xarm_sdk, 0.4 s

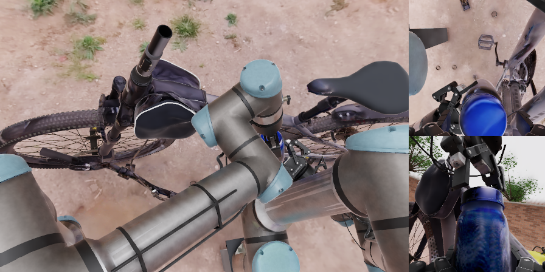R 324 -314 611, 76 63 14, 59 -77 25, 70. L 324 -290 682, -8 -33 -94, 100 -2 -8, 87. Camera 77 -2 1422, 35 -13 -93, -16 -98 8
right.set_servo_cartesian([323.8, -314.3, 610.9, 60.6, -73.3, 158.2])
right.set_gripper_position(675)
left.set_servo_cartesian([324.1, -290.3, 682.1, -175.0, 19.2, 90.7])
left.set_gripper_position(846)

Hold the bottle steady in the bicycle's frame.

right.set_servo_cartesian([327.5, -292.8, 591.0, 63.0, -67.6, 156.8])
right.set_gripper_position(289)
left.set_servo_cartesian([331.6, -283.4, 719.9, -175.0, 19.2, 90.7])
left.set_gripper_position(845)
